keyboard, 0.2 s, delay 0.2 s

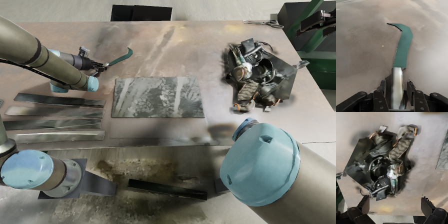R 482 333 499, -1 88 48, -100 1 -4, 87. L -401 735 750, 44 71 55, 79 0 -62, 39. Camera 749, 1 87 50, 100 -1 0

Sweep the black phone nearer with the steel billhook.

L> x39
